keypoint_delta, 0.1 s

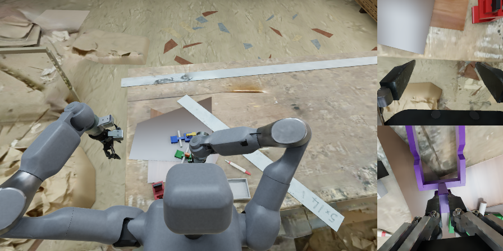R 70 1055 426, 0 100 0, -98 0 18, 14. L -307 885 467, 26 97 4, 17 0 -99, 88. Camera 1141, 2 82 57, 100 -2 0

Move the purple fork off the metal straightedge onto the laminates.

R500508500486499502514499497 L500500500
